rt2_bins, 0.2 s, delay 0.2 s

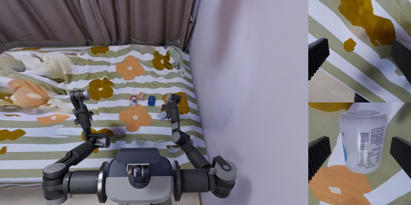R 640 -172 56, 12 27 -95, -89 -39 -23, 72. L 458 424 262, -6 3 -100, 65 -76 -6, 74. Camera -135 -39 1487, 53 -3 -84, -2 -100 3

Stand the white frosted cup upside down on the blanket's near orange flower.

0 128 129 124 128 128 128 0 128 128 128 128 128 128 1
